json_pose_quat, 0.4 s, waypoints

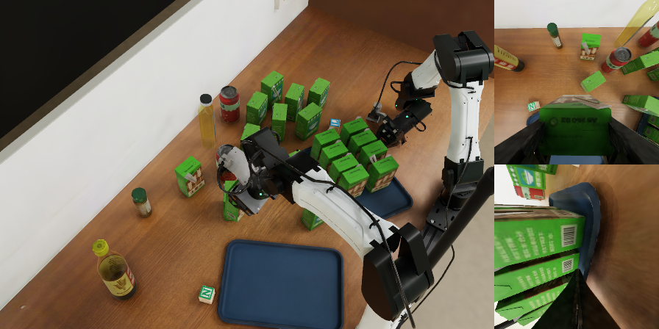R 251 -304 20, 34 81 -48, -17 -44 -88, 0. L 405 145 216, 54 1 -84, 2 -100 0, 53. Camera 78 580 1101, 33 -47 -82, -82 -58 0
{"right": {"position": [0.251, -0.304, 0.020], "rotation": [0.501, -0.844, 0.164, -0.103], "gripper": 0.000}, "left": {"position": [0.405, 0.145, 0.216], "rotation": [0.001, -0.959, -0.008, -0.283], "gripper": 0.053}}

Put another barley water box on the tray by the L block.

{"right": {"position": [0.240, -0.306, 0.010], "rotation": [0.480, -0.859, 0.158, -0.079]}, "left": {"position": [0.270, 0.031, 0.241], "rotation": [-0.038, -0.949, 0.111, -0.292], "gripper": 0.030}}
